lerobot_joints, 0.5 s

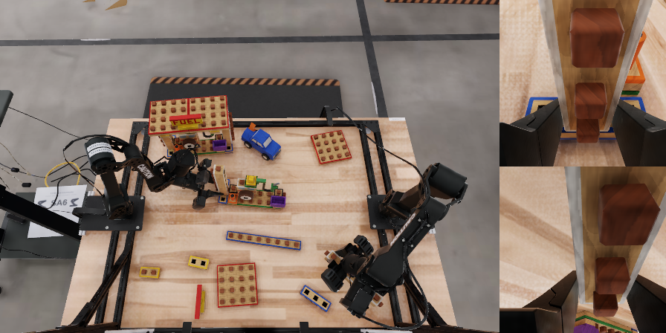R joints 54 96 57 -54 28 -77, -163 -241 77, 31 34 -89, -68 74 4, 31. L joints 27 105 16 55 27 16, 83 124 33, -7 -87 -50, -100 8 0, 31. Camera -296 6 1050, 42 1 -91, 0 -100 -1
{"right_j1.pos": 54.5, "right_j2.pos": 96.1, "right_j3.pos": 56.6, "right_j4.pos": -54.0, "right_j5.pos": 27.7, "right_j6.pos": -77.1, "right_grip.pos": 39, "left_j1.pos": 26.5, "left_j2.pos": 104.8, "left_j3.pos": 16.4, "left_j4.pos": 54.9, "left_j5.pos": 27.3, "left_j6.pos": 16.4, "left_grip.pos": 39}

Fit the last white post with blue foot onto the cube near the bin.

{"right_j1.pos": 32.5, "right_j2.pos": 71.5, "right_j3.pos": 51.2, "right_j4.pos": -59.4, "right_j5.pos": 16.1, "right_j6.pos": -90.9, "right_grip.pos": 21, "left_j1.pos": 26.5, "left_j2.pos": 104.8, "left_j3.pos": 16.4, "left_j4.pos": 54.9, "left_j5.pos": 27.3, "left_j6.pos": 16.4, "left_grip.pos": 22}
